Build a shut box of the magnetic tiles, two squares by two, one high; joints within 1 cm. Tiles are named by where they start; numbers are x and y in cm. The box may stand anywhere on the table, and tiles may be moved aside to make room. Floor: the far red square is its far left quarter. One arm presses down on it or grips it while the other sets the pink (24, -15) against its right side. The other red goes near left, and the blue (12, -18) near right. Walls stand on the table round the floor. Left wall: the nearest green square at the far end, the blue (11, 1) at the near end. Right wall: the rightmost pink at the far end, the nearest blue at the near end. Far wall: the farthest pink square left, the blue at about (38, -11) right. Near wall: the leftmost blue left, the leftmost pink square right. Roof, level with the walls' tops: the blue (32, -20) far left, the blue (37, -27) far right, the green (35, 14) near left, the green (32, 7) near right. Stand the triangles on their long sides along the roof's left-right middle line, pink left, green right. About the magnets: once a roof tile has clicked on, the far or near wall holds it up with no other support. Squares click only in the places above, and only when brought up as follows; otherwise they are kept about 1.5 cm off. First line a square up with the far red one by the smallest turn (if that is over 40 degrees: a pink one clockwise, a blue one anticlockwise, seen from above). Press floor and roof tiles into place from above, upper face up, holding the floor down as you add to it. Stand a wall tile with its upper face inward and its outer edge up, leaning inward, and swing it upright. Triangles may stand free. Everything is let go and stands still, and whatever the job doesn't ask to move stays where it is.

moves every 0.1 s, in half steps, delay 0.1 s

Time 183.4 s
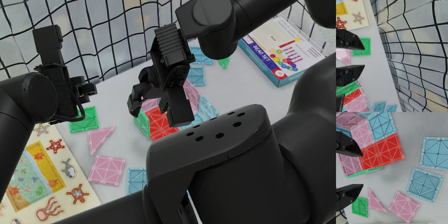C550 R484693410479596520406486470060e576602422 L447676411500573568597485517034e443608287

R511504474485518506517 L553482516491500482500
R511504479488520507506 L549480516492498484500
R511504474486524508500 L561482513488498479500
R511506474488518507500 L553482514491500482500e508516538
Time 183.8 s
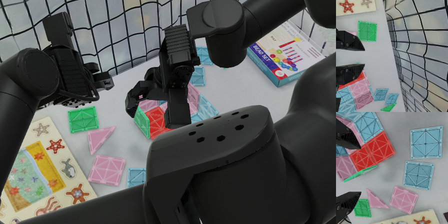C550 R486693406476596515403478488088e580606422 L460673413511578561594471520030e443609295

R511506474486520508500 L549484516489500483500e509516539
R513506472482526509500 L563486514487498477500
R510506477488518507500 L546486512492500486500
R510508475488520507500 L531492507494500490500
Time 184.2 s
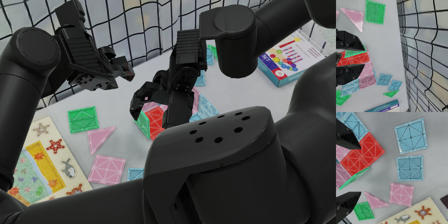C550 R488694402473596510404472506088e584612421 L472670415522581555589460523030e444611303

R511508472485528510500 L534492506491500487500
R516512464480530510500 L528494506495502491500
R518514463480530510500 L508498503
R515512466480530510500
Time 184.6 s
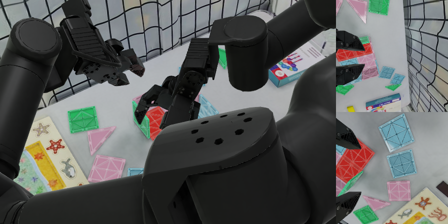C550 R489695398468595507408468524088e588618420 L477668416527581552586455525030e445612306

R516512464478530510500
R517512466479532512500
R519512465480532510500
R518514463480532510500
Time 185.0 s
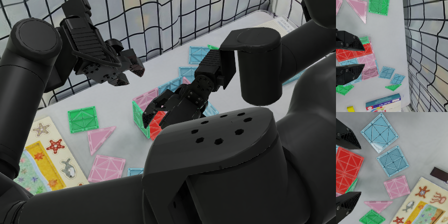C550 R492697392461592503421465551088e594629414 L477668416527581552586455525030e445612306

R514510465479530512500
R517512461478530510500
R517512466480532510500
R515512462478532510500
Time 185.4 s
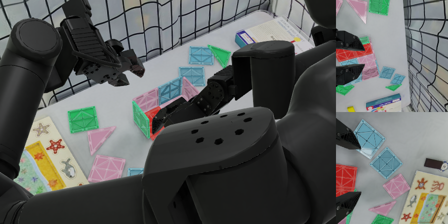C550 R495699387455589501435466568088e599638407 L477669416527581552586455525030e445612306

R516512464478532510500
R517512466478532510500
R517512466478532510500
R517514466479532508500
